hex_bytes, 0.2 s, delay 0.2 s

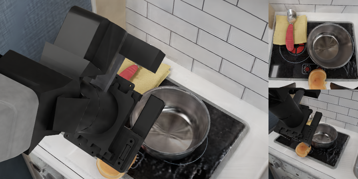R -39 532 282, 32 85 42, 81 -2 -58, 74. Camera 596, 0 82 58, 100 0 0

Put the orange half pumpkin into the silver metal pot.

7C48237FE7FE80A7F6000
